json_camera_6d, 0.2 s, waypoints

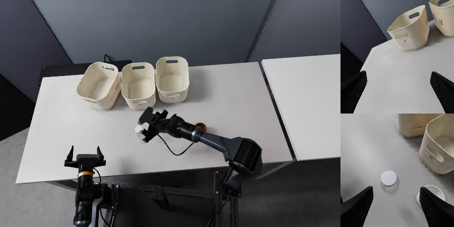R -102 54 935, -58 3 82, 52 -75 40, 72. L -380 163 932, -28 -69 67, 87 10 47, 100. Camera 1062, -2 -46 -89
{"right": {"position": [-0.102, 0.054, 0.935], "rotation": [-0.629, -0.656, -0.417, 0.521, -0.754, 0.401], "gripper": 0.072}, "left": {"position": [-0.380, 0.163, 0.932], "rotation": [0.399, -0.713, -0.577, 0.874, 0.105, 0.474], "gripper": 0.100}}

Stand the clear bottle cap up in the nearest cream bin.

{"right": {"position": [-0.122, 0.065, 0.939], "rotation": [-0.664, -0.625, -0.410, 0.481, -0.777, 0.406], "gripper": 0.071}, "left": {"position": [-0.380, 0.163, 0.932], "rotation": [0.399, -0.713, -0.577, 0.874, 0.105, 0.474], "gripper": 0.100}}
